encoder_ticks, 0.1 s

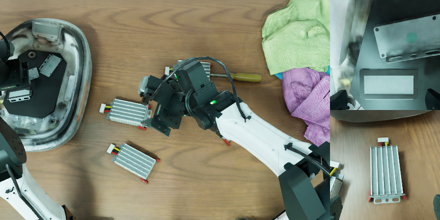R joints 35 99 61 -13 -27 -30, 317 58 117, 21 70 -69, 96 -28 2, 89. L joints 23 120 104 -75 1 14, 369 417 114, 1 1 -100, 20 -98 -1, 75. Camera 30 27 906, 33 -1 -94, 0 -100 1
2445,3178,2746,1900,1738,1701,89,2313,3408,3236,1194,2056,2206,75

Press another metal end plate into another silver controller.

2445,3178,2746,1900,1738,1701,90,2315,3410,3203,1206,2063,2213,76
